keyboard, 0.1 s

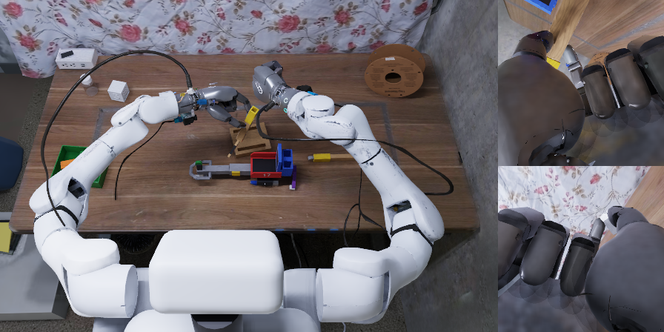R 73 928 824, 33 36 87, 89 18 -41, 8, tips -48 -155 230, -47 -171 231, -23 -145 131, -4 -146 130, 13 -153 123. L -9 1015 726, 59 71 -39, 44 12 89, 14, tips -56 160 215, -58 184 215, -29 158 121, -10 158 117, 5 162 110. Camera 1252, 0 87 50, 100 0 0

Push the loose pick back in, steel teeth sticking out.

R> a8 r2 w1 i1 q1 l1 x8 L> d1 f2 w5 k3 q1 x14
